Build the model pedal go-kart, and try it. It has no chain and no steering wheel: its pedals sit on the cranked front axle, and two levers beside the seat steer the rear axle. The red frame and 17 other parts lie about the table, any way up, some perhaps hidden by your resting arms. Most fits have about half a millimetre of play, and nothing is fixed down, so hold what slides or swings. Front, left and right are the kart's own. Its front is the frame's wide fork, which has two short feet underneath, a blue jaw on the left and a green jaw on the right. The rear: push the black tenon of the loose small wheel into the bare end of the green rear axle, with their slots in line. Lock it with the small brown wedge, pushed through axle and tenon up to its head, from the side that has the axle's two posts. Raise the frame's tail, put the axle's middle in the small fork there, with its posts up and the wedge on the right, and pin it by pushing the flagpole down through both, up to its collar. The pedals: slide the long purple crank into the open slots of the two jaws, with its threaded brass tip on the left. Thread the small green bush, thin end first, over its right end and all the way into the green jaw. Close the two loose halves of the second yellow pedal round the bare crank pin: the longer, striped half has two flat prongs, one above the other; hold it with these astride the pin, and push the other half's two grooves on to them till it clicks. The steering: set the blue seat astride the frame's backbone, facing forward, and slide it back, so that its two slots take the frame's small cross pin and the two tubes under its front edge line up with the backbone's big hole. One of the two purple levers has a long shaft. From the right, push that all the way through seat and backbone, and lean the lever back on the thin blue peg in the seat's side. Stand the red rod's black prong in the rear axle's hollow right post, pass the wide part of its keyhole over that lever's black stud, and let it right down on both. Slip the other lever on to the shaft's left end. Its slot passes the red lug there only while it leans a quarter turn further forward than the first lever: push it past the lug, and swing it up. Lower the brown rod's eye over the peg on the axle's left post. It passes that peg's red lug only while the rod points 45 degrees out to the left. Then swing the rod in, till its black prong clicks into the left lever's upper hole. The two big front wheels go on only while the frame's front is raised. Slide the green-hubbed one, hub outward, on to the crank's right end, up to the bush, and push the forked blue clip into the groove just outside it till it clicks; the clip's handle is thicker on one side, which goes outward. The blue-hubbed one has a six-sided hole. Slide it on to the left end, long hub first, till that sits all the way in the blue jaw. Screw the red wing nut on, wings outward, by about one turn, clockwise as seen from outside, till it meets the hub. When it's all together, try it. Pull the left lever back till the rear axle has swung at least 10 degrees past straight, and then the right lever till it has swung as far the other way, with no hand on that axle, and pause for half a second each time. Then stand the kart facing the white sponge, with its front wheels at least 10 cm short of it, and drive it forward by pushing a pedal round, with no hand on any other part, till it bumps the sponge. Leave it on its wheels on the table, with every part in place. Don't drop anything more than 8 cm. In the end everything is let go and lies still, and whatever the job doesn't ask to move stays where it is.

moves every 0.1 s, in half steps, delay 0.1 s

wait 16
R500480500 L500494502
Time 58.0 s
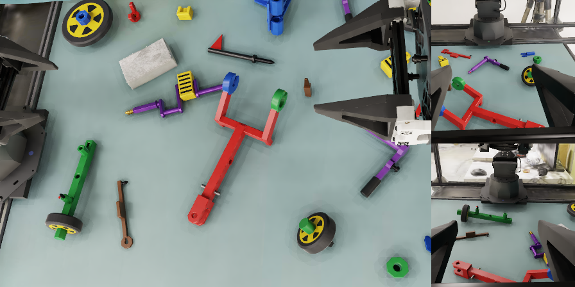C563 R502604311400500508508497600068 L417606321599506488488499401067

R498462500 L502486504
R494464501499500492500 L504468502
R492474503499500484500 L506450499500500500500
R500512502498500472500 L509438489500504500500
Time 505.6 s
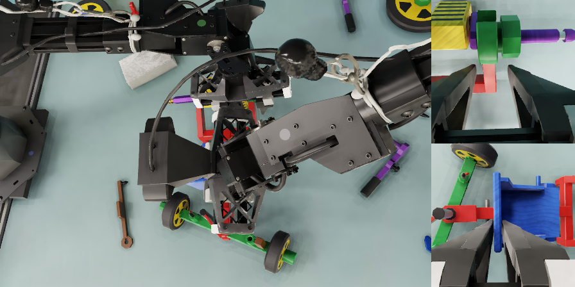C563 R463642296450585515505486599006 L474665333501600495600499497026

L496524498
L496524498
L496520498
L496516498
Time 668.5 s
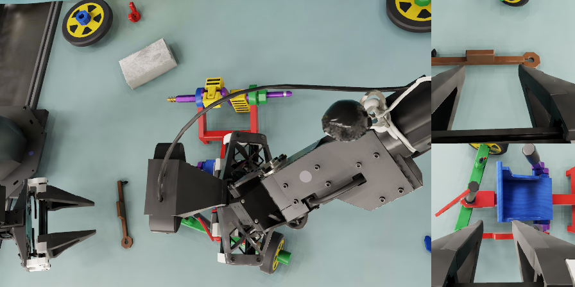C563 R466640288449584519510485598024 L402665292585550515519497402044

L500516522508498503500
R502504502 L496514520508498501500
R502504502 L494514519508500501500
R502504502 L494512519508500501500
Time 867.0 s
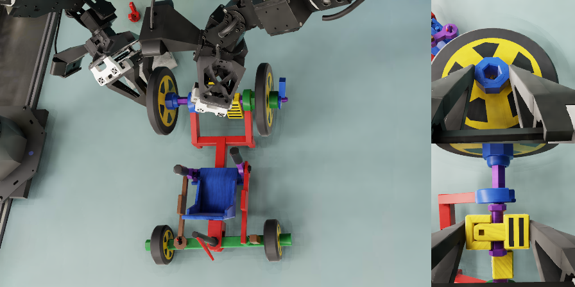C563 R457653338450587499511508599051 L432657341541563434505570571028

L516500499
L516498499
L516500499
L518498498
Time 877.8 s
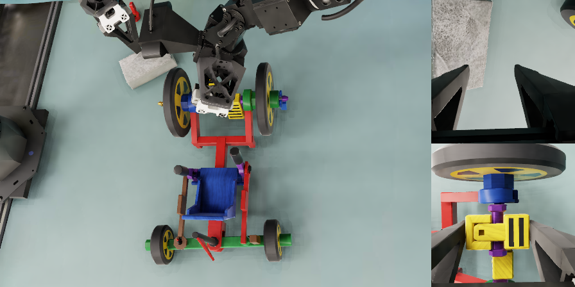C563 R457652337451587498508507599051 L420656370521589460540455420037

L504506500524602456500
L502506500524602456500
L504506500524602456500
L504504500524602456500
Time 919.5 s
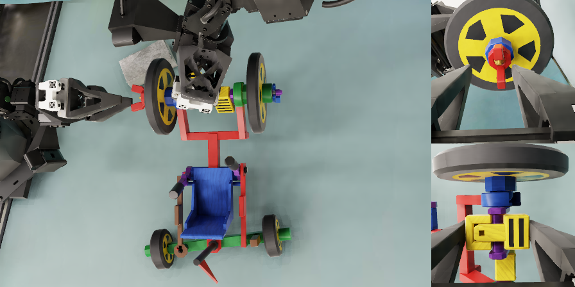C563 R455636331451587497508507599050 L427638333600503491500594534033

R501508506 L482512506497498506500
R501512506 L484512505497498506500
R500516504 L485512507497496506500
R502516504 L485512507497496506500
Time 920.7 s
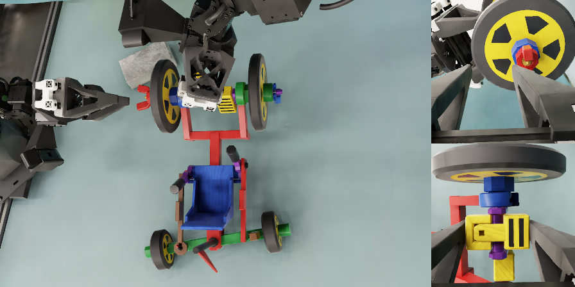C563 R455642335450587498508507599050 L426638333599503490501594534033

R506534505 L484514505497496506500
R506534503 L486514505496496504500
R504534506 L486514503497496506500
R504532504 L486514503497496506500
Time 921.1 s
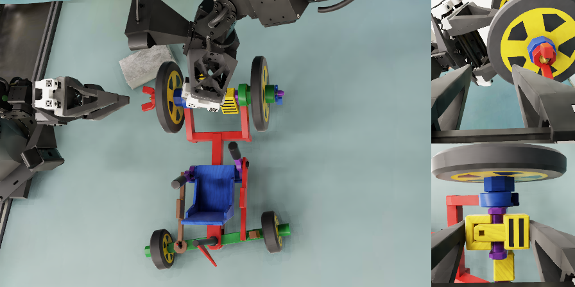C563 R455646336451587498508508599051 L426638334600502491501594534033

R506530501 L484514501497498506500
R506528499 L484514503497498506500
R506526499 L484514503497498506500
R506524499 L484514503497498506500
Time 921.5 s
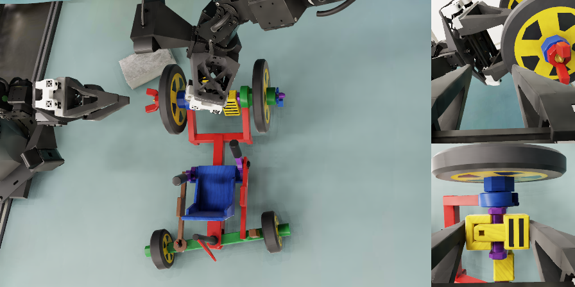C563 R455650337451587498508508599051 L426638334600503491501594534033

R506524499 L486512505496496504500
R506526501 L485514507497496506500
R506522499 L484514505497496506500
R508520499 L484514505497496506500
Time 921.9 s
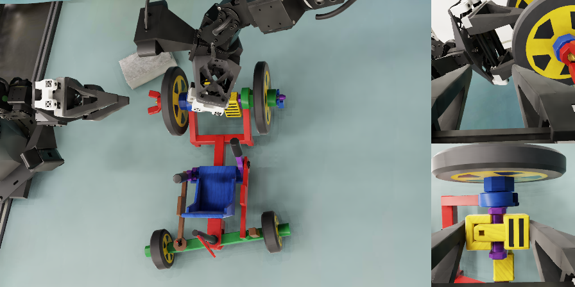C563 R455653338451587497508508599051 L426638333600502491501594534033

R506516497 L486514505497496506500
R506518497 L486514505497496506500
R506518497 L486514505497496506500
R508518497 L486514505497496506500
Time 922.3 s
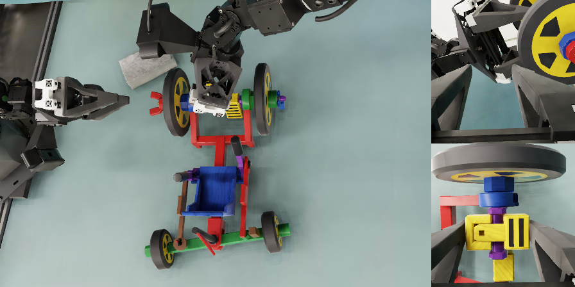C563 R455654338451587498508508599051 L426638334600502491501594534033

R508516495 L486514503497498506500
R508514495 L486514503497498506500
R506510496 L486514503497498506500
R508510495 L486514503497498506500
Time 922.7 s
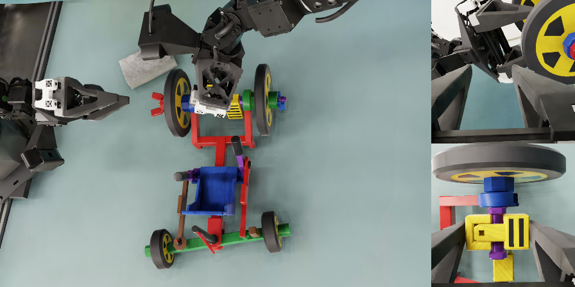C563 R455655338451587498508508599051 L426638334600502491501594534033

R506508497 L486514505497496506500
R508510495 L486514505497496506500
R506508497 L486512505497496506500
R506510497 L486514505497496506500
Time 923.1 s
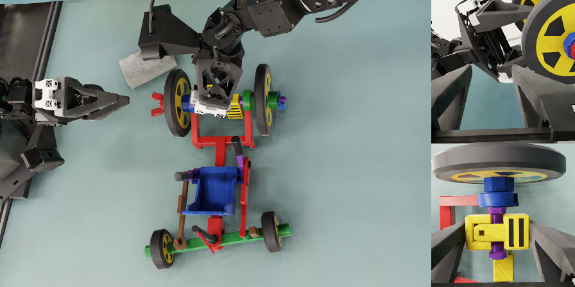C563 R455655338451587498508508599051 L426638334600502491501594534033

R508510495 L486512505497498506500
R508510495 L486512505497498506500
R506508497 L484512503496496504500
R506508497 L487512507494496504500
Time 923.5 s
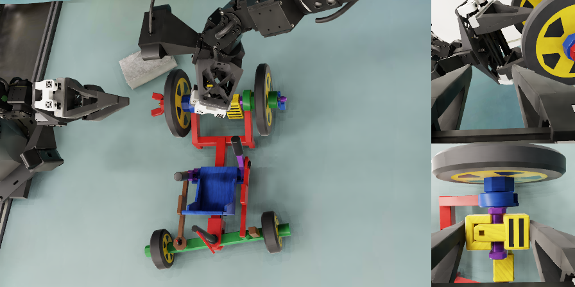C563 R455655338451587498508508599051 L426638333600503491501594534033

R506508497 L486514505495496506500
R506508497 L486516505497496506500
R506508497 L486514505497496506500
R506508496 L486514503497498506500
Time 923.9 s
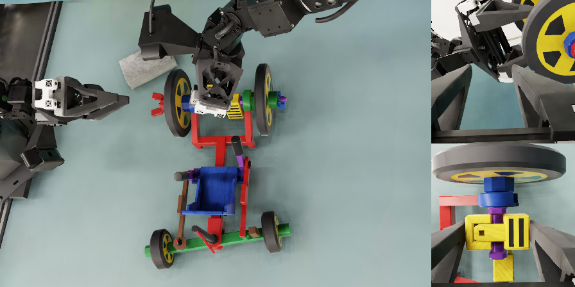C563 R455655338451587497508508599051 L426638334600502491501594534033

R506508496 L486514503497498506500
R504506496 L486514505497496506500
R504504498 L486514503497496506500
R502504498 L486514505497496506500
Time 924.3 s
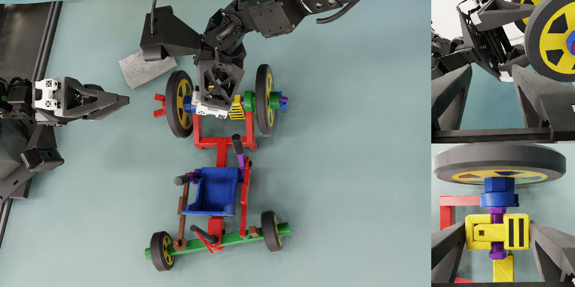C563 R456656338451587497509508599051 L426638334600502491501594534033

R502504498 L486514503497498506500
R502504498 L486514503497498506500
R502504498 L486514503497498506500
R502504498 L486514503497498506500
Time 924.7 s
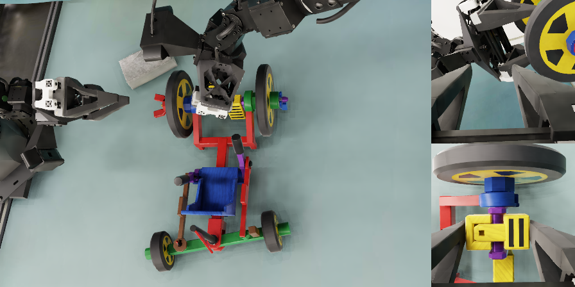C563 R456656338451587497509508599051 L426638334600503491501594534033

R502504498 L486514503497498506500
L486514505497496506500
L487512507497496506500
L486514505497496506500
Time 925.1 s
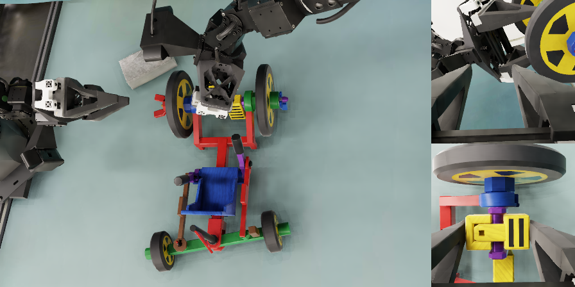C563 R456656338451587497509508599051 L426638333600503491501594534033

L486512505494496504500
L486514505494496504500
L486514505497496506500
L486514505497498506500
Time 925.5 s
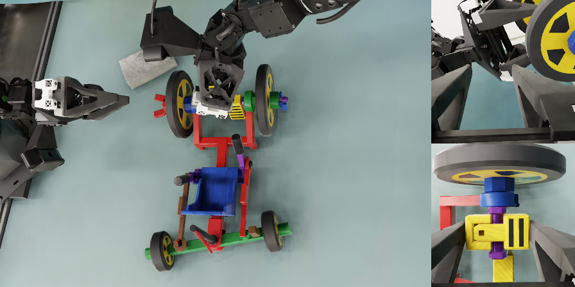C563 R456656338451587497509508599051 L426638334600502491501594534033

L486514503497498506500
L486512503497498506500
L486512505497496506500
L487512507497496506500
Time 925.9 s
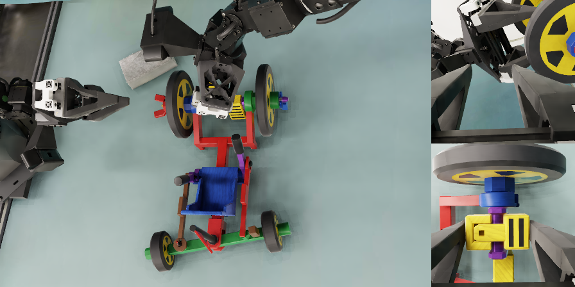C563 R456656338451587497509508599051 L426638333600503491501594534033

L486512505496496504500
L486512505494496504500
L486514505497496506500
L486514505497496506500
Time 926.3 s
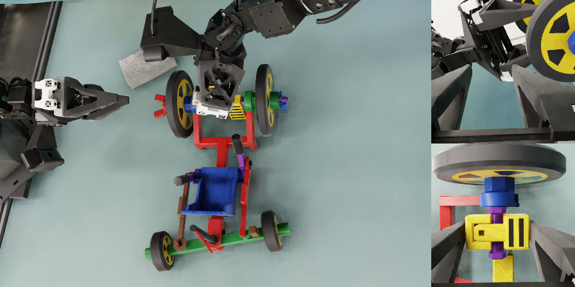C563 R456656338451587497509508599051 L426638334600502491501594534033

L486514505497496506500
L486514505497498506500
L486514503497498506500
L486514503497498506500
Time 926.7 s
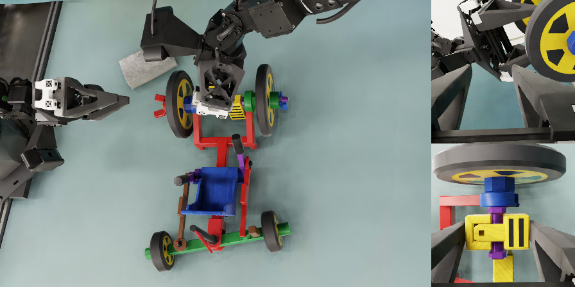C563 R456656338451587497509508599051 L426638333600502491501594534033

L486514505497496506500
L486514505497496506500
L492500497492496503500
L499488486490496499500
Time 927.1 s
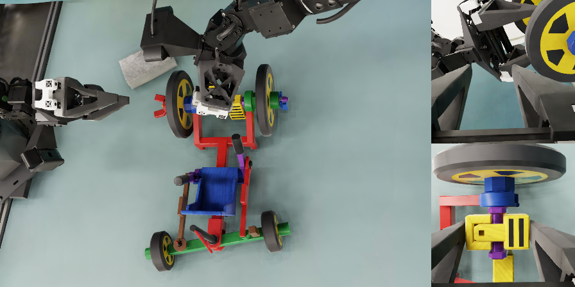C563 R456656338451587497509508599051 L426638334600502491501594534033

L492482477480494498500
L484480475470492499500
L482482477462488499500
L482488479456488502500
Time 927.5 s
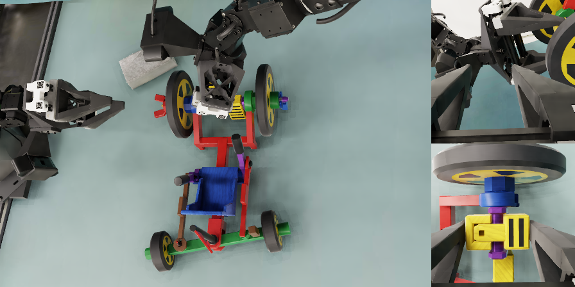C563 R456656338451587497508508599051 L426632329600497494504597522033

L486494479454488504500
L490498479454490504500
R500492500 L494502476454490506500
R498484498 L500500474454490504500
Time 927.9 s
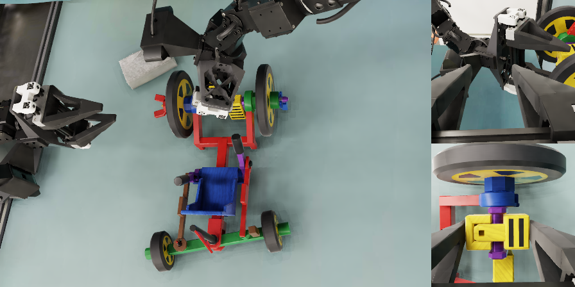C563 R456656338451587497509508599051 L425629323600496499504600496033

R496480498 L501502470452492506500
R494474499 L501504468453494508500
R486474497502496504490 L499506470455492508500
R478474498502492504490 L502508472455490508500
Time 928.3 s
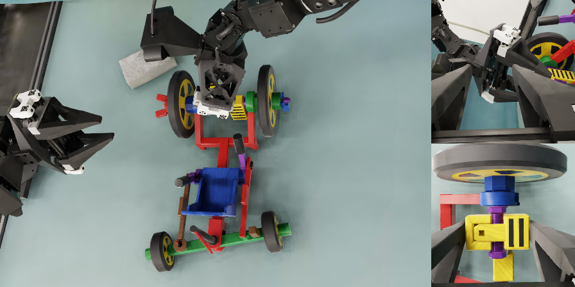C563 R457656338453588497509509599051 L426628316600499503502595468033

R466476497503486506490 L500512472455488510500
R454478498503482506490 L502514476455486512500
R446478501503480506490 L502516478457486512500
R444476499503478506490 L502518478457486512500
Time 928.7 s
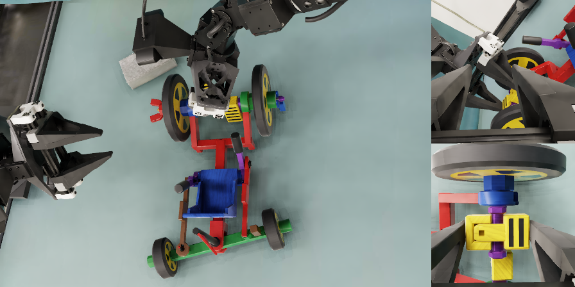C563 R453656337455589493502509600050 L426629310600505508501582443033

R439476495501476508490 L502518480457484512500
R439476493501476506490 L502520478459482512500
R439476491501478506490 L502520478459482512500
R441474489503478508490 L502522478459482514500
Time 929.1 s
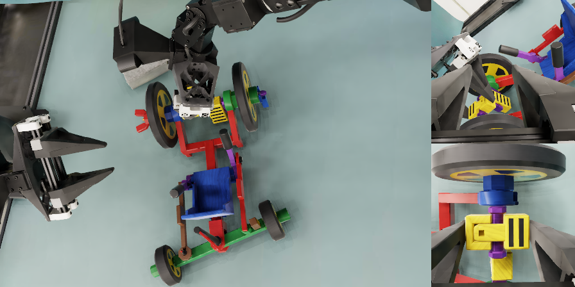C563 R446656337456589487488509599050 L427631305598514515502565424033

R443474487501478508490 L502522480459480514500
R446474485501480508490 L502522478461480511500
R453474486501484508490 L502522476461480511500
R461474487501486506490 L500522476461480511500
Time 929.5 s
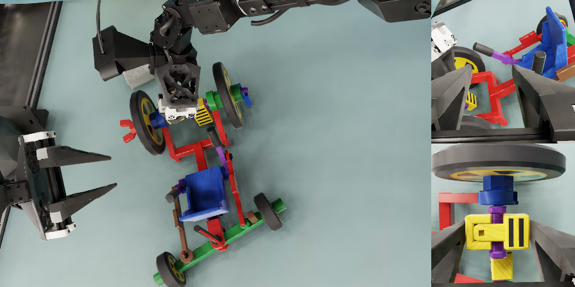C563 R439656335458589482477509597050 L427633300595525521508544411033

R469478491501492508490 L498524472461480513500
R477484494501496508490 L497524468461480513500
R482488496501498508490 L495522468465480511500
R484490497501498506490 L495520470469484511500
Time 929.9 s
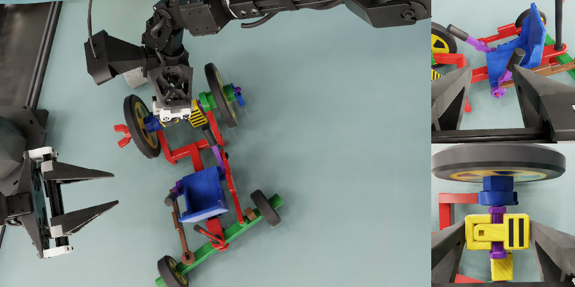C563 R437656334458589480473509596051 L426636294589538524517522404033

R484492497 L496516476477488508500
R486494497 L496512482482490506500
R488496497 L497510486484492505500
R488496497 L497510488486494505500
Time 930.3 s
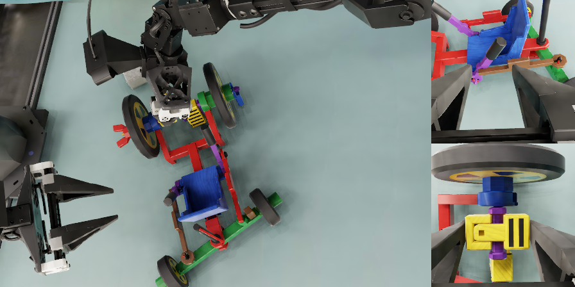C563 R436656335458588480473508596051 L425639290586545525524509403033

R488498497 L499510490488494505500
R488498497 L499510490490496505500
R490500495 L497510488490496503500
R490500497 L499506492492496503500
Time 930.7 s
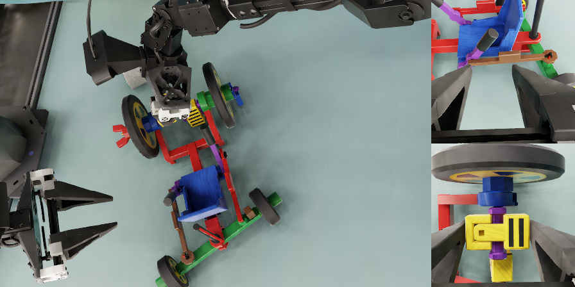C563 R436656335457588480472508596051 L425640287583550525527503404033

R490500497 L500504496
R492500497 L502502502
R492498497 L502502504
R492500497 L502502504
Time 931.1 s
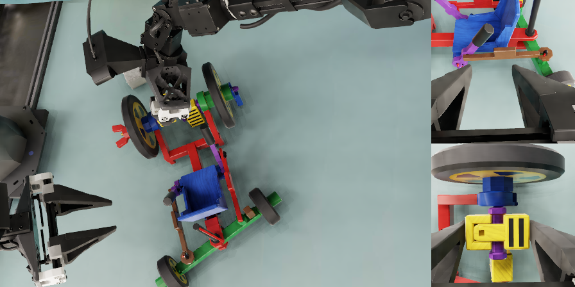C563 R436656335457588480472508596051 L424640286582551524528500404033

R492500497 L502502504
R492500497 L502502504
R492500497 L502502504
R492500497 L502502504
R492500497 L502502504
R492500497 L504502504
R492500497 L502502504
R492500497 L502502504
R492502497 L500502504
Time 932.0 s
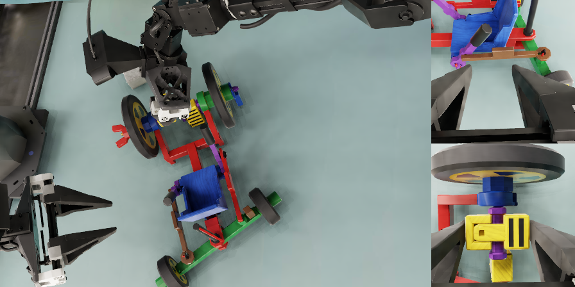C563 R436656335457588480472508596051 L424640286583551524528500404033

R492502497 L501502506
R492500497 L501502506
R492502497 L501502506
R492500497 L501502506
R497500492 L501502506
R503500490498498498490 L501502506
R506502481496498496490 L501502506
R508500473494498497490 L501502506
R509500467494496497490 L500502504
R511500463492494497490
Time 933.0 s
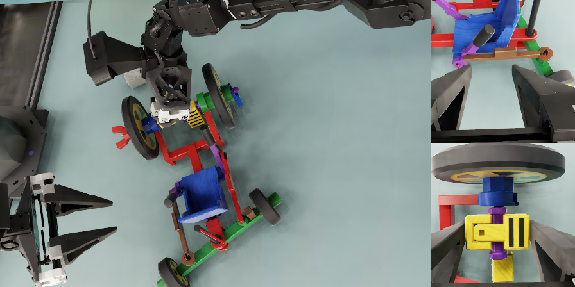C563 R436656333457588479472510596051 L425640286583551524528500404033

R511502461492494497490
R511502459492494497490
R511504461494494497490
R511502463494494497490
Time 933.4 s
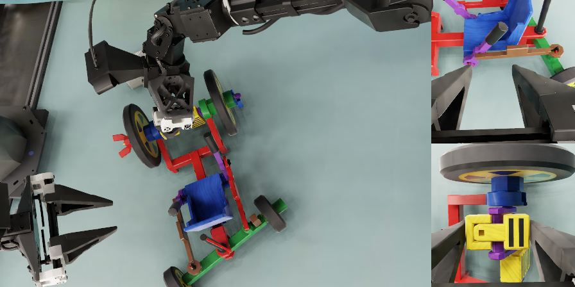C563 R438657328460588474470515594051 L425640286583551524528500404033

R511504463492494499490
R509504467494496499490
R506500477
R504500482496496498490
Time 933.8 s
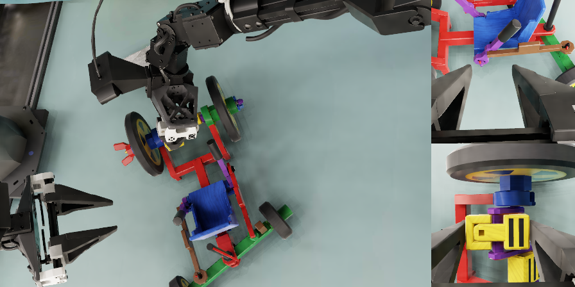C563 R439657323462587469468519593051 L425640286583551524528500404033

R506502481
R504502482
R505500484496498500490
R505500484496498498490
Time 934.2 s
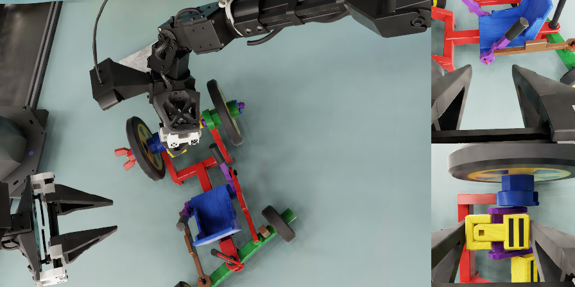C563 R440658320463587467468521592051 L425640286582551524528500404033

R503500488
R501498494
hold
hold
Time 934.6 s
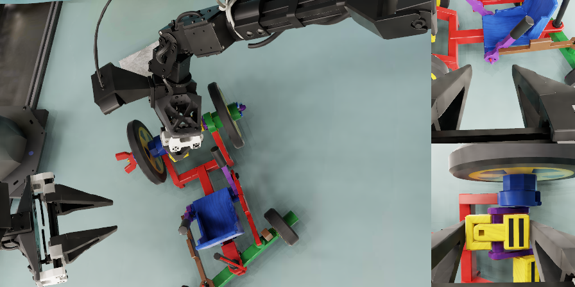C563 R441658319464587466467522592051 L425640286582551524528500404033

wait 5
L506502497506500499500
L509502493512502499500
L517504487520502498500
L524502480526502496500
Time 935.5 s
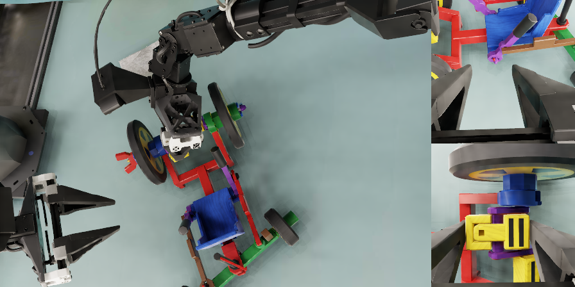C563 R441658319464587466467523592051 L425642287582550527528506404033

L528504474532504493500
L529506469536504493500
L529506463538504493500
L529508461540506493500
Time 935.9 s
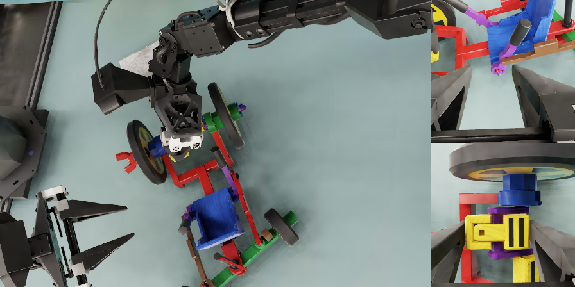C563 R441658319464587466467523592051 L430644284584541536527525407033

L525510464538506493500
L523510464535504491500
L516504473519502492500
L516500479514502495500
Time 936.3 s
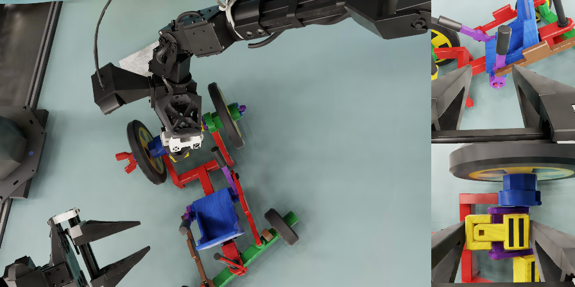C563 R441658319464587466467523592051 L434647279586529542526545415033

L519500484512502495500
L519502488512502495500
L520498494506500496500
L518496500
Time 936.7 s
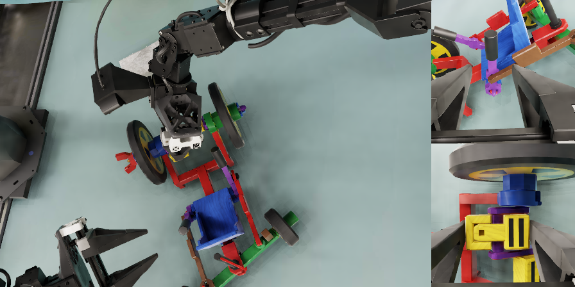C563 R441658319464587465467523592051 L437649277587524543525552419033

L519494506
L519494506
L518494504
L512494501
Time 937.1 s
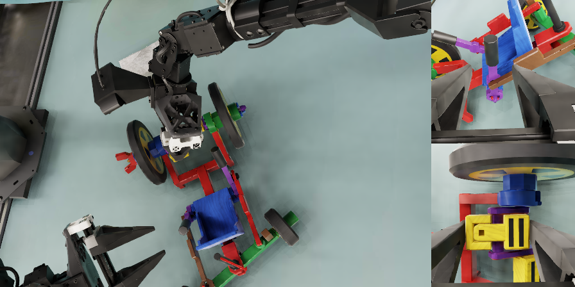C563 R441658319464587465467523592051 L439650279587523543526553419033

L508492497
L506492496
L506492496
L504492496
L503490494
L506490496
L504490496
L504490498
L504490496
L504490498
L504490498
L504490498
L504492498
L504494498
L504494498
L504494498
L504494498
L504494498
L502496498
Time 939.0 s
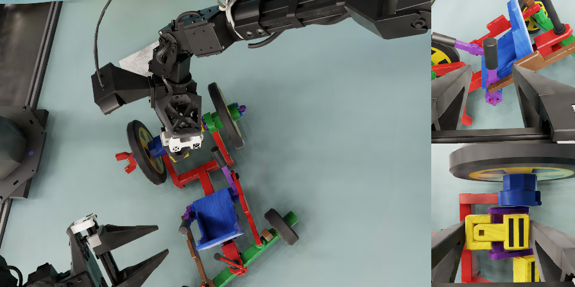C563 R441658319464587465467523592051 L440650279587523543526553419033

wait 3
L508498505
L517500509500498498500
L523502512500496498500
L525506512500496498500
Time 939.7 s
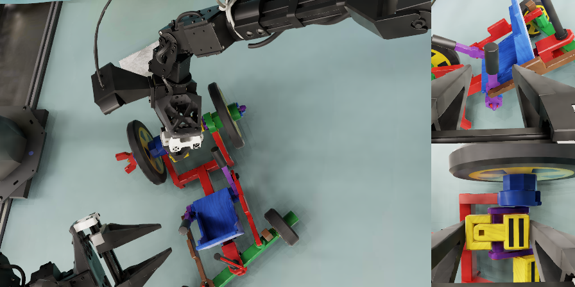C563 R441658319464587465467523592051 L442649279587523544527552419033

L523506510
L523506508
L515506507
L512506505
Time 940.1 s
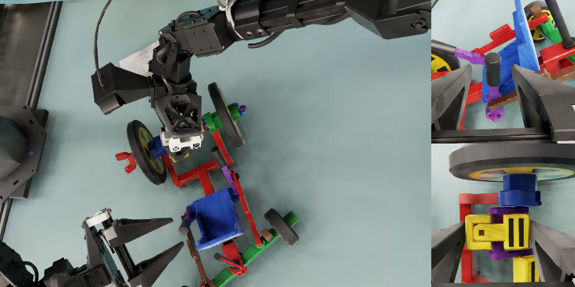C563 R441658319464587465467523592051 L446650281586522545529551419033

L512506505
L514504505
L510502503
L508502503
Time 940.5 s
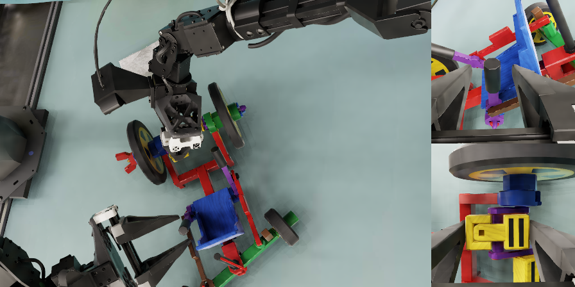C563 R441658319464587465467523592051 L448651282586522545529551419033

L506504501
L506504503
L508504503
L506504501
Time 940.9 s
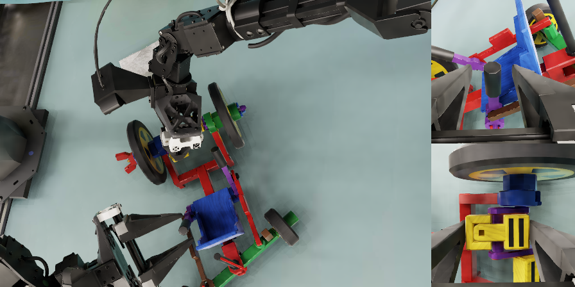C563 R441658319464587465467523592051 L449651283586522545529552419033

L502502500
hold
hold
L500500500500500500472
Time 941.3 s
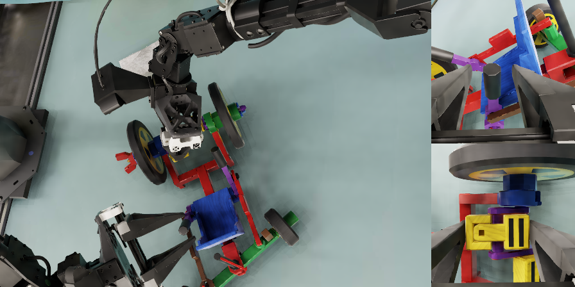C563 R441658319464587465467523592051 L450651283586522545529552419033

L500500500500500500472
L500500500500500500484
L500500500500500500493
L500500500500500500493
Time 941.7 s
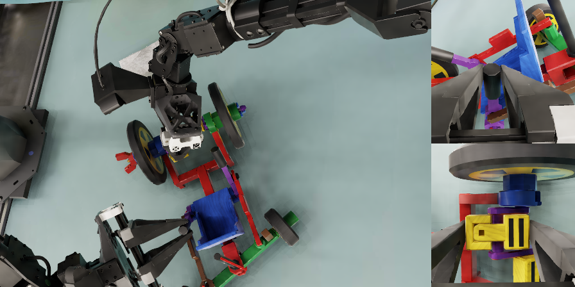C563 R441658319464587465467523592051 L450651283586522545529552419013

L500500500500500500493
L501496508490498497490
L501490514479496494490
L498488518471498490490
